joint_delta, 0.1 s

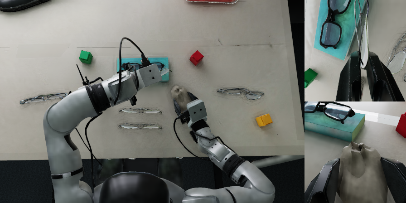R joints -13 -67 49 -18 56 -12 -17, 296 -126 39, 84 43 -34, 46 -89 -1, 50. L joints -107 33 -84 13 -79 74 -11, 324 27 106, 28 -11 -95, -89 -40 -21, 7. Camera 128 -21 861, 18 -1 -98, 3 -100 1

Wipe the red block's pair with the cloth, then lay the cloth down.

R504521509542485488517494 L500500500500500500500493
